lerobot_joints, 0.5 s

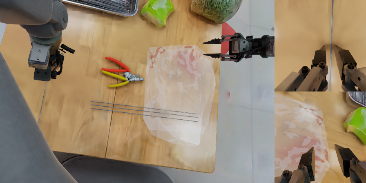R joints -19 46 -25 67 1 24 -57, 533 -145 104, 11 67 -73, 87 29 40, 36. L joints -35 -53 129 -86 31 -29 16, 357 346 11, -14 -1 -99, -6 100 0, 15. Camera 103 228 848, 29 -20 -94, 14 -96 25
{"right_j1.pos": -19.4, "right_j2.pos": 45.6, "right_j3.pos": -25.0, "right_j4.pos": 67.2, "right_j5.pos": 0.6, "right_j6.pos": 23.5, "right_j7.pos": -56.5, "right_grip.pos": 41, "left_j1.pos": -34.9, "left_j2.pos": -53.1, "left_j3.pos": 129.3, "left_j4.pos": -86.4, "left_j5.pos": 30.9, "left_j6.pos": -28.6, "left_j7.pos": 15.8, "left_grip.pos": 18}

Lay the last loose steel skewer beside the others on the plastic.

{"right_j1.pos": -19.4, "right_j2.pos": 45.6, "right_j3.pos": -25.0, "right_j4.pos": 67.2, "right_j5.pos": 0.6, "right_j6.pos": 23.5, "right_j7.pos": -56.5, "right_grip.pos": 40, "left_j1.pos": -34.0, "left_j2.pos": -53.4, "left_j3.pos": 129.2, "left_j4.pos": -85.9, "left_j5.pos": 31.0, "left_j6.pos": -28.1, "left_j7.pos": 15.5, "left_grip.pos": 0}
